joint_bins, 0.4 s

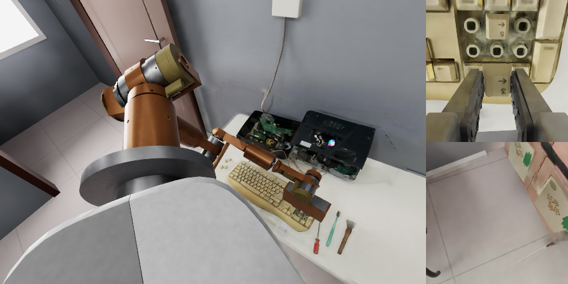R joints 116 -87 -68 -79 11 53 -8, 698 -444 173, 67 -1 -74, 1 -100 2, 84. L joints 56 80 -38 -83 -29 80 -86, 459 264 72, -1 -2 -100, 40 -92 2, 14. Base. Head 65 56. Camera 133 54 952, 15 65 -74, 89 -41 -18

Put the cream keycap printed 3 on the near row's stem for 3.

128 128 128 128 128 128 128 254 122 136 131 147 127 119 131 36 128 128 128 128 128
